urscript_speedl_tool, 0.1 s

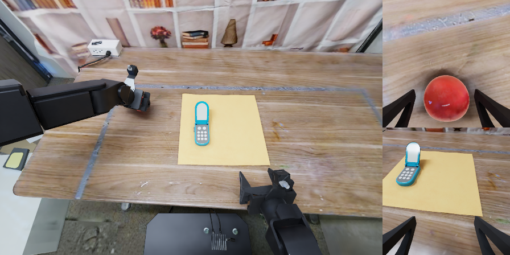R 172 468 127, -10 44 89, 99 0 11, 79. L -209 510 417, 12 88 46, 97 0 -25, 81. Base. Camera 545, -1 86 51, 100 1 0

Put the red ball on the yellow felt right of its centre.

speedl(in_tool([0.000, 0.000, 0.000, 0.00, 0.00, 0.00]), a=5) # right
rq_move(51) # right
speedl(in_tool([0.003, 0.002, 0.024, 0.04, 0.02, -0.03]), a=5) # left
rq_move(64) # left
set_base([0.000, 0.000, 0.00])
